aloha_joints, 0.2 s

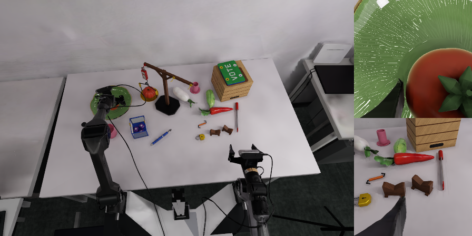R joints -6 0 0 4 25 -2, 171 -308 132, 93 -5 -36, -7 -100 -3, 99. L joints 5 127 -94 15 32 -24, 543 360 34, 48 17 -86, 29 -96 -3, 98. Camera -148 1 1034, 49 -1 -87, -7 -100 -3
[0.091, 2.212, -1.646, 0.255, 0.557, -0.415, 0.99, -0.097, 0.000, 0.007, 0.073, 0.434, -0.041, 1.00]

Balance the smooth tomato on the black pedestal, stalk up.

[0.100, 2.216, -1.652, 0.263, 0.552, -0.437, 0.99, -0.097, 0.000, 0.007, 0.073, 0.434, -0.041, 1.00]
